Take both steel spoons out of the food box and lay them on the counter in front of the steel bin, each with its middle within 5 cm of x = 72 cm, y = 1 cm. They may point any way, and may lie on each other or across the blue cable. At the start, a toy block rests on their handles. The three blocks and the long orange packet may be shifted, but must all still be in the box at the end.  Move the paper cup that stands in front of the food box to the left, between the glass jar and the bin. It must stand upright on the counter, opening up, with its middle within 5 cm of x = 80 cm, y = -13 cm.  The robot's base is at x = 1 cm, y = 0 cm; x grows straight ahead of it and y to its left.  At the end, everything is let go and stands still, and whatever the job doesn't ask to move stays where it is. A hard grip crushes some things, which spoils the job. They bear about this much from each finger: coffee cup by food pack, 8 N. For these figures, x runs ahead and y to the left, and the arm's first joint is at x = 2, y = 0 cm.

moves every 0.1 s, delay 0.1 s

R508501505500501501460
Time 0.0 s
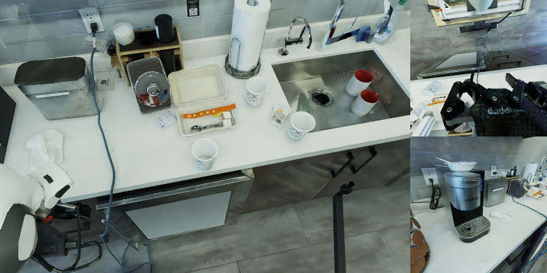C559 R412682296496599512400497492088e430614169

R517502510500502501460
R535505521499505502460
R552507532499506503461
R567508541498507503471
R575508547497508503481
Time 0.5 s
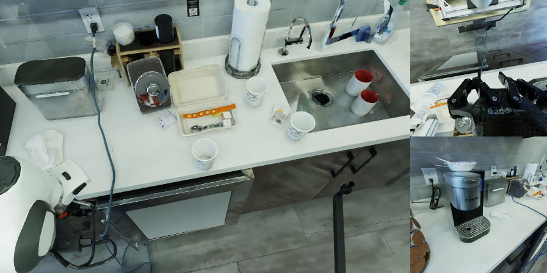C559 R420684300493599513400493497050e430611173

R579509551497509503491
R581509553496509503500
R582510553496509503500
R583510553496508502500
R582510554496508503500
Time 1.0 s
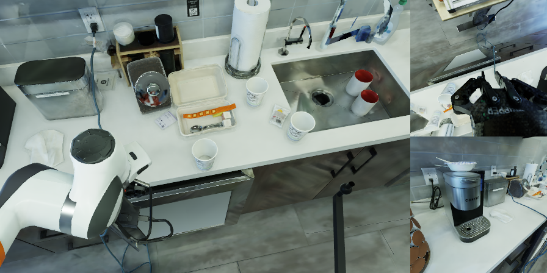C559 R446687316487598512401486509036e430600192

R580510554496509503500
R578510556496509504500
R578510557497509504500
R578510557497508505500
R578510556496508505500
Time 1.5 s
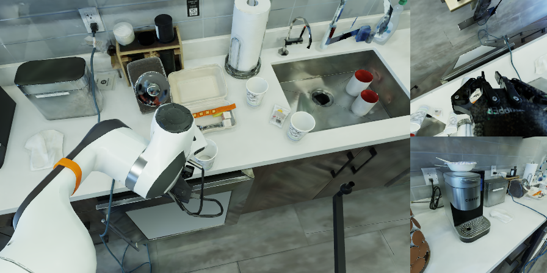C559 R474691332483598511404481523036e433595221

R576511554496507504500
R575512554495507504500
R567518550496505503500
R560522546496503503500
R547524539497501502500
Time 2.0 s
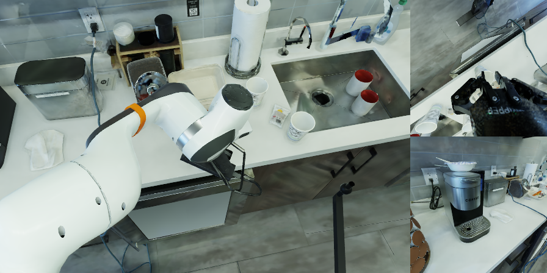C559 R499696348479597511409476534036e436601253

R537523534
R525517526
R516510520
R509502514
R505496509
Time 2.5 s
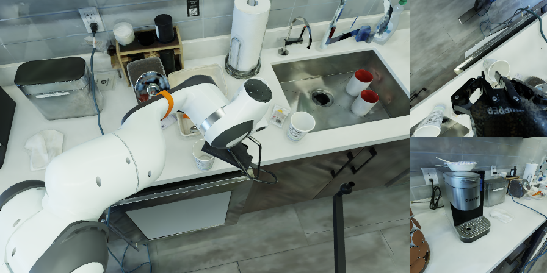C559 R510705357479598508409478536036e441611270

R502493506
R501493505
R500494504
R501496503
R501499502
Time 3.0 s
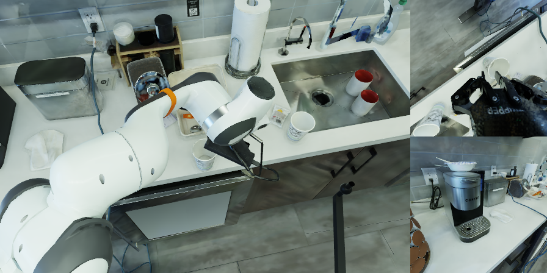C559 R511704359478597508409476535036e442613271

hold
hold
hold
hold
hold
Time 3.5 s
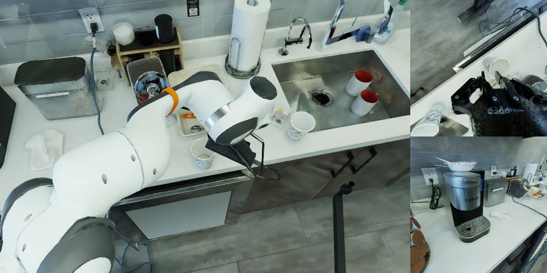C559 R511704359477597508409476535036e442613272

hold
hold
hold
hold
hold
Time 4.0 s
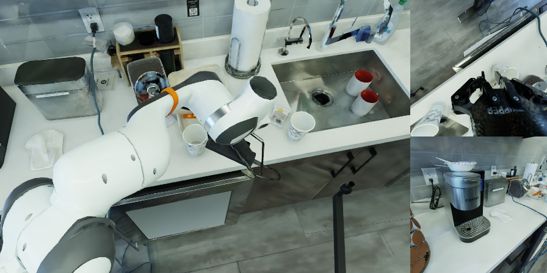C559 R511704359477597508409476535036e442613272

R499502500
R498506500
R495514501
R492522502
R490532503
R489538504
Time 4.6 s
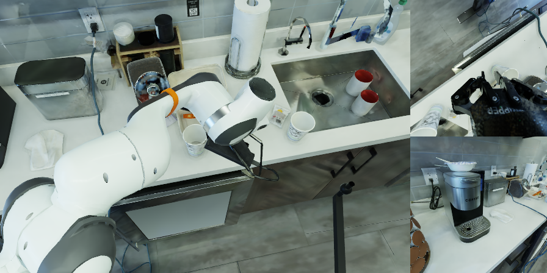C559 R510707359476597508410475535036e442614273

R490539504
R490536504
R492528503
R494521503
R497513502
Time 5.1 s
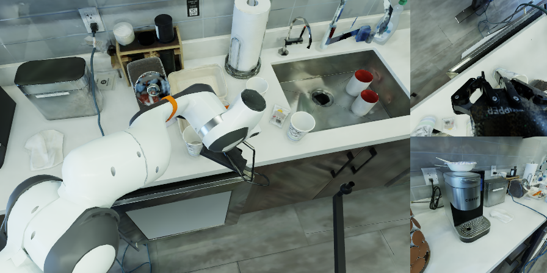C559 R507719361476597507410475535036e442616275

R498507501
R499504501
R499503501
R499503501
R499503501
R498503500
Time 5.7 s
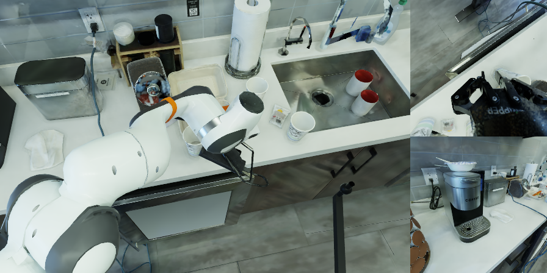C559 R506721361476597508410475535036e442617276

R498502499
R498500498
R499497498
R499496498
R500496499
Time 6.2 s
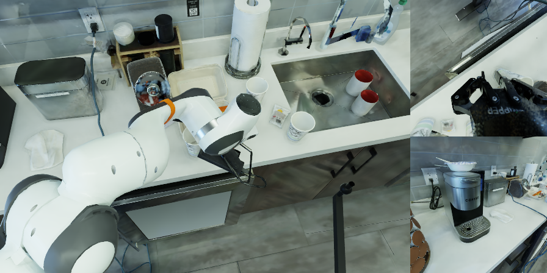C559 R506722361477597508409476535036e441616276

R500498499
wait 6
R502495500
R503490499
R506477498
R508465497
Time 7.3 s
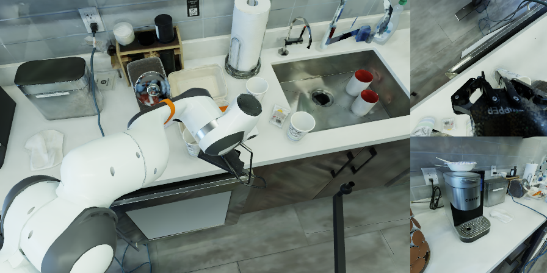C559 R506720361477597509410476535036e441615274

R509451497499498500500
R510442497498497500500
R502453512497487500500
R495468527496478500500
R490488537496473499500
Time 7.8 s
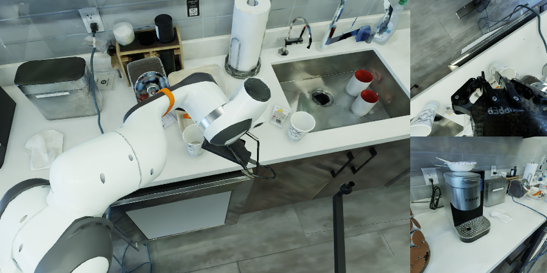C559 R507704363476596511408474528036e442614272

R490504543495472498500
R495514538494475498500
R500516533494478498500
R505513523495484498500
R508509516495488498500
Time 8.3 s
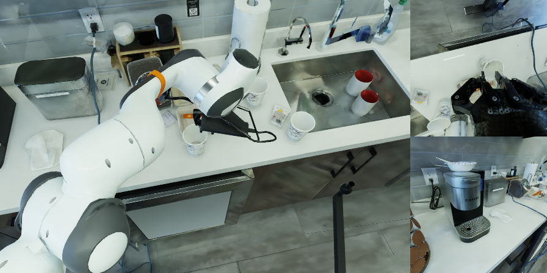C559 R500702377474596504403474499036e444622280

R509505507496492498500
R509502502496495498500
R509501499496497498500
R507501497496498499500
R507502497496499499500
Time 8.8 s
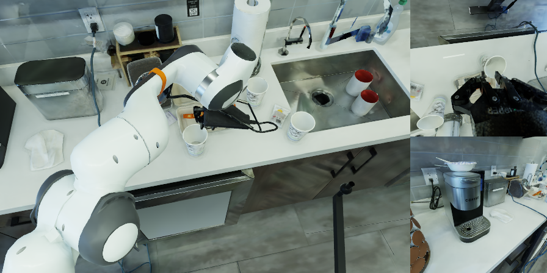C559 R500703381475597501403475492036e447628284

R506503496496499499500
R506503498497499499500
R504501500
R501499502
R500498502
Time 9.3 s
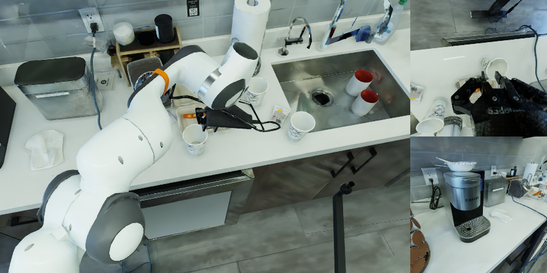C559 R502705380475597498403475491036e448630285

R499497501
R499498500
hold
hold
hold
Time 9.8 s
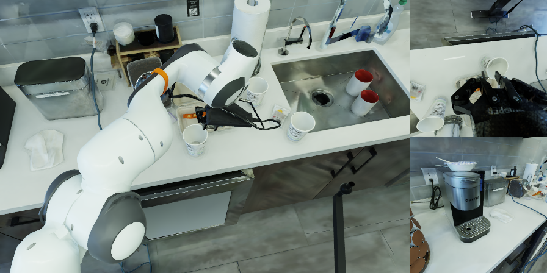C559 R502704380476597498403476491036e449630285

hold
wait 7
R498503499
R497506499
R496513500
R494519501
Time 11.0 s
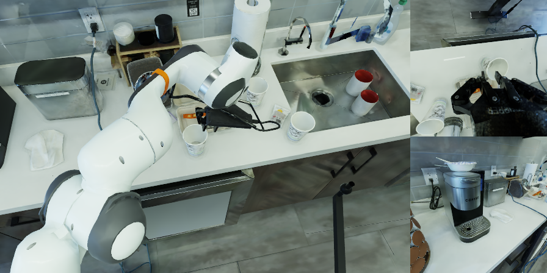C559 R502705380475597497403475492036e448630285

R493527502
R492532502
R492533502
R493530502
R495523502
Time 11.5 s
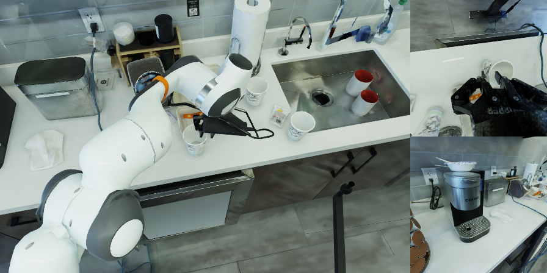C559 R499715379475597496404474493036e447630286

R498516502503499499500
R500509503503498499500
R501504503503498499500
R502501504503498499500
R502500505503498499500
